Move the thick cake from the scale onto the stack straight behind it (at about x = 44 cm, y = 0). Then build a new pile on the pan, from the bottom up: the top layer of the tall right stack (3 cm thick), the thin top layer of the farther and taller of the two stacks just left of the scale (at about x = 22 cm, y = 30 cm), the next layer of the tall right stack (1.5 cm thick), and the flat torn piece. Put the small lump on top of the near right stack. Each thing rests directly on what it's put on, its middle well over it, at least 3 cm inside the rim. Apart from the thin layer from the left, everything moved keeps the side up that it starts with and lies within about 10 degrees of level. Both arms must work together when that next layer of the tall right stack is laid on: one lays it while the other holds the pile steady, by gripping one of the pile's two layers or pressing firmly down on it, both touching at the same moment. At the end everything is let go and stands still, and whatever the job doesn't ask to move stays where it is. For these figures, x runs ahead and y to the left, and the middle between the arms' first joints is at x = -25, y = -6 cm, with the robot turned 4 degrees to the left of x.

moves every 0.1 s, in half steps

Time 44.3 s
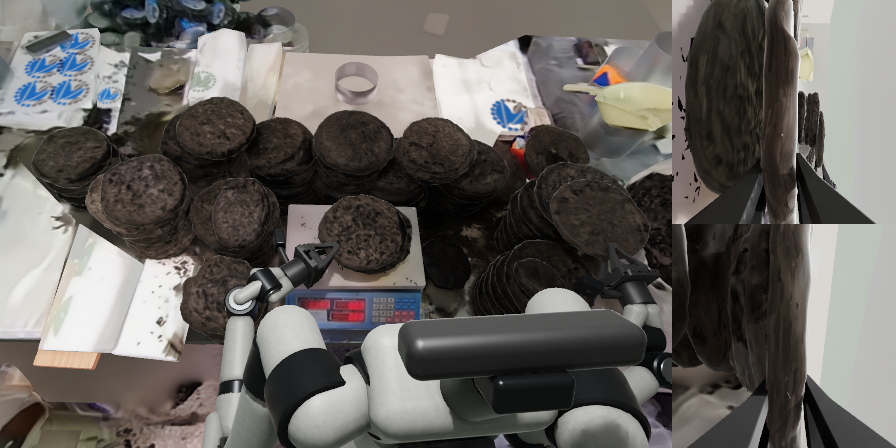C560 R663688351500513599500401513018e598686259 L515706356578514561511401509018e474683248

R502472500 L502550494493502508490
R502484500 L503542492493502508490
R504492500 L501536490491502507490
R504494498 L501534488491500507490
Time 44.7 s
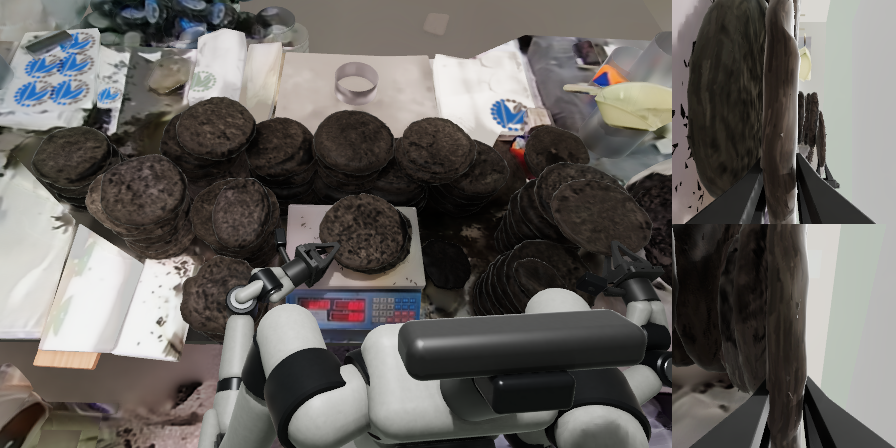C560 R663686352500514599500401514017e598686259 L515707357578513561510401507018e472682249

R504494498 L501534488491500507490
R504496498 L501534488491500507490
R504496498 L501532488491500507490
R504496498 L499530490493502508490
L499526490493502508490
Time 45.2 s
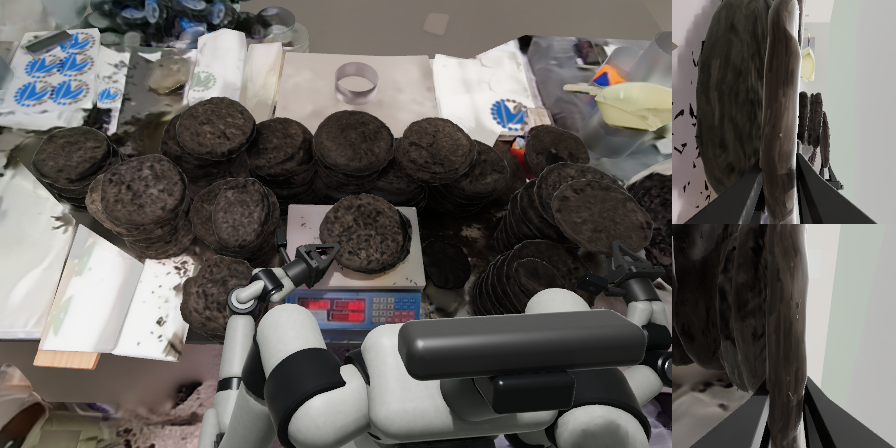C560 R664685351500514599500401514017e598686259 L515708357578514561512401508018e472682249

L499518492496500506490
L499516492
L499516492
L499516492
L499516492
L499516492
L499514492
L499516492
L499514492
L499514492
L498514494
L498514494
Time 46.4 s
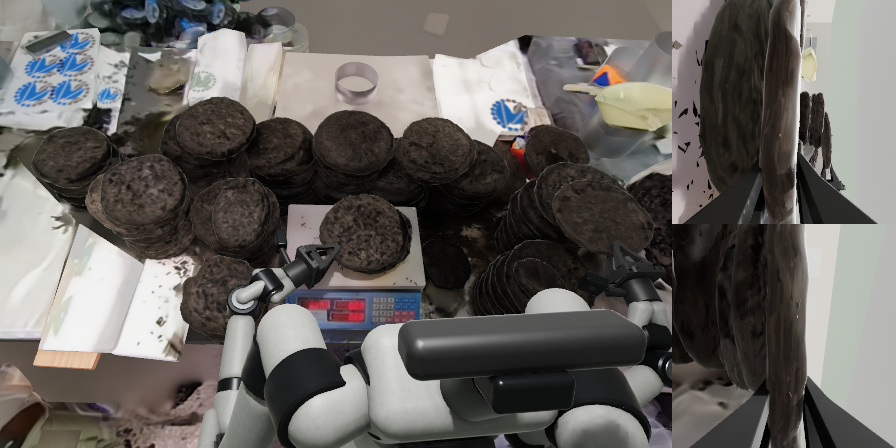C560 R664685351501514599500401514017e598686258 L515709357578515561512401509019e472682249

R480480503504492500490 L498514494
R462460503506484500490 L498514494
R427462511502462498490 L498514494
R400468519500444496490 L498514494
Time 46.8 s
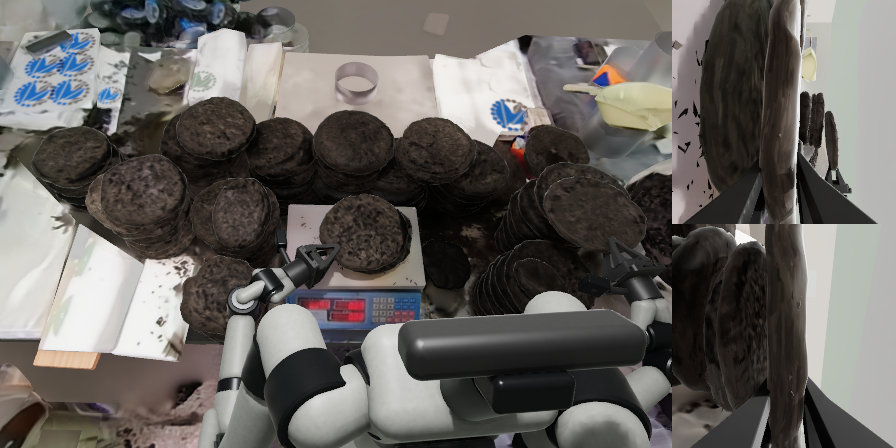C560 R655680352485513598498401513017e602684255 L515709357578515561512401509019e472682249

R388476525496436496490 L498514494
R396480519496438496490 L498514494
R391486517496440496490 L498514494
R383488518496442498490 L498514494
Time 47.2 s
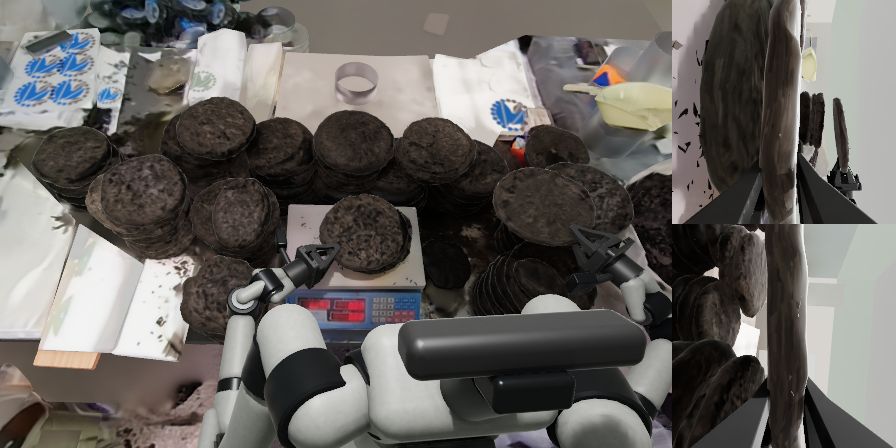C560 R633677356447517583490402515017e615678253 L515709357578515561512401509019e472682249

R371496513498448498490 L498514494
R369500511500456498490 L498514494
R367512509502470500490 L498514494
R369520509502480500490e464526500 L498514494
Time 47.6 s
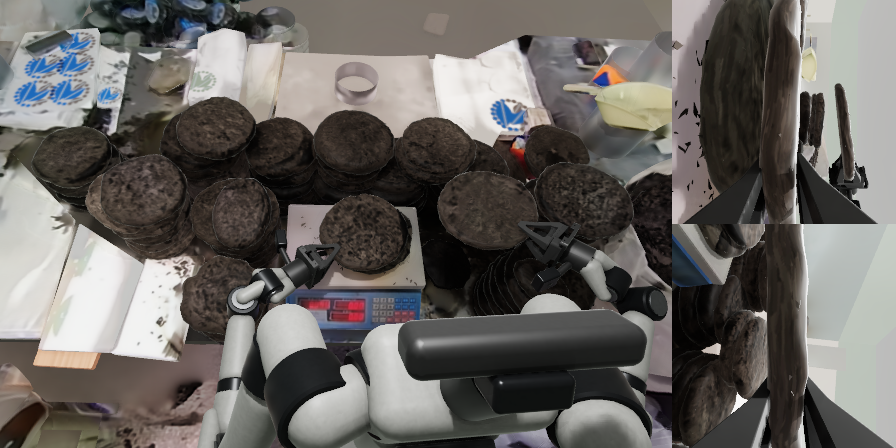C560 R606680358427521565484402514017e617678255 L515709357578515561512401509019e472682249

R371524509504492504490e436538492 L498514494
R373528506506496506490 L498514494
R371530503505498508490 L498514494
R373530506505498508490 L498514494
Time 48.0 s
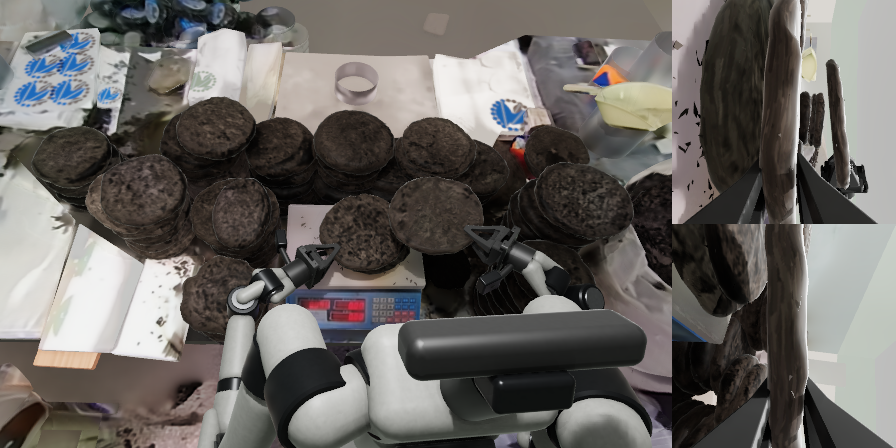C560 R581689359424521562484402513017e601686254 L515709357578515561512401509019e472682249

R373526508505500508490 L498514494
R371520507507498509490 L498514494
R395522505508498507490e414512504 L498514494
R424522505506498506490e444504502 L498514494
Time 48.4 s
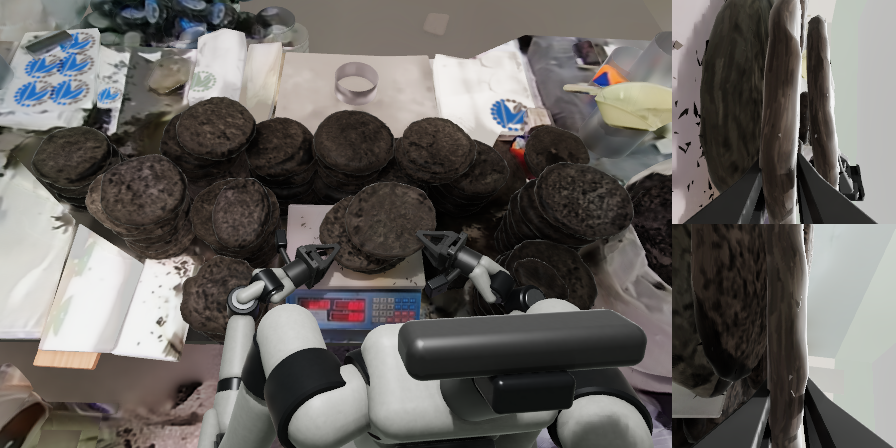C560 R558697360423518561485402511017e582690254 L515709357578515561512401509019e472682249

R464524504504500504490 L498514494
R484526503 L498512494
R494520500 L498512494
R494508500e510500501 L498512494
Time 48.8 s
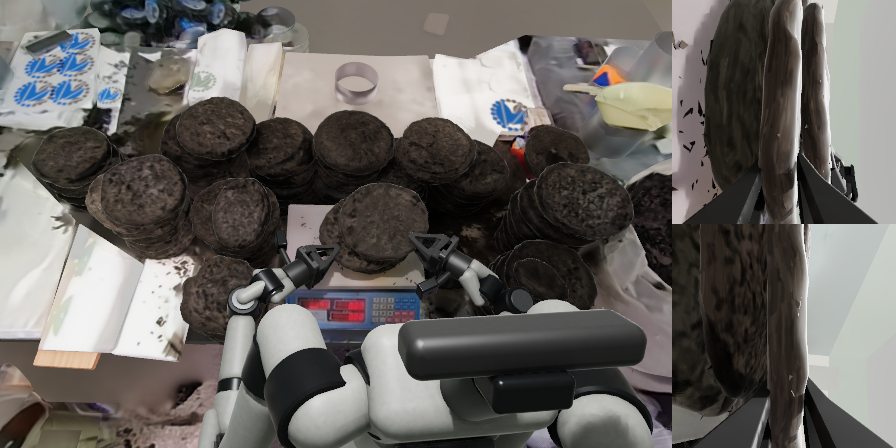C560 R556700361423515562488401509017e579690255 L515709357578516561513401509019e472682249

R492510501496498496514e518500497 L498508494
R490518503491498489500 L498506496
R490522503489498487519 L498504498
R488508503493496491509
